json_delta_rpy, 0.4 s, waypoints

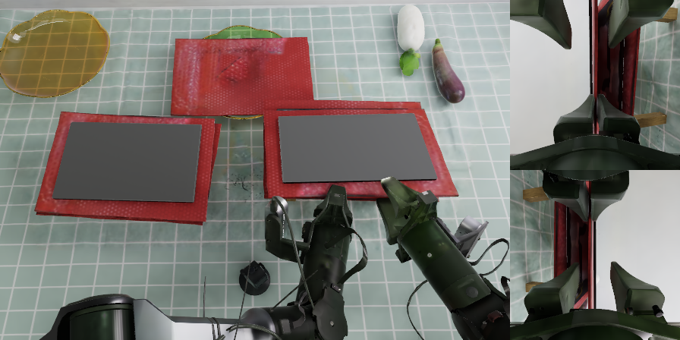R 273 -188 167, 89 38 -26, 28 0 96, 38. L 275 -109 162, 93 -24 -27, -28 1 -96, 3. Camera -8 1 813, 45 2 -89, 1 -100 -2

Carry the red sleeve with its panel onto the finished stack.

{"right": {"position": {"x": 7.9, "y": 4.4, "z": 0.9}, "rotation": {"roll": 0.5, "pitch": -0.6, "yaw": 0.0}, "grip": 0.00}, "left": {"position": {"x": 3.1, "y": 4.7, "z": 6.8}, "rotation": {"roll": 0.0, "pitch": -0.9, "yaw": 1.4}, "grip": 0.00}}
